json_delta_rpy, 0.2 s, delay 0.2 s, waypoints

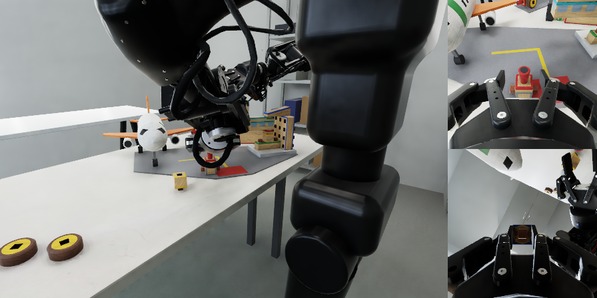R 367 49 255, 22 94 -25, -89 9 -45, 31. L 339 92 83, 67 -55 -49, -63 -77 0, 56. Camera -131 587 296, 62 -73 -29, -77 -64 0

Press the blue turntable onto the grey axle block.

{"right": {"position": {"x": 0.9, "y": 0.2, "z": -0.4}, "rotation": {"roll": 0.2, "pitch": 0.1, "yaw": 0.3}, "grip": 0.00}, "left": {"position": {"x": 9.3, "y": -7.9, "z": -20.0}, "rotation": {"roll": -0.3, "pitch": -0.1, "yaw": 0.0}, "grip": 0.66}}
